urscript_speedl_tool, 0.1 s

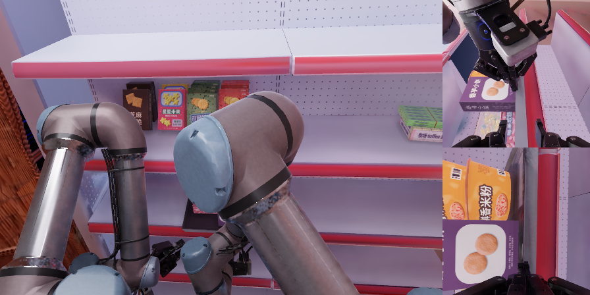R -25 765 648, 9 26 96, -2 97 -26, 0. L -166 777 605, 81 -1 58, 0 100 1, 37. Camera 790, -3 55 84, 100 5 0

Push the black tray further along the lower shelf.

speedl(in_tool([0.000, -0.007, 0.039, 0.00, 0.00, 0.00]), a=5) # right
rq_move(255) # right
speedl(in_tool([0.000, 0.000, 0.000, 0.00, 0.00, 0.00]), a=5) # left
rq_move(148) # left
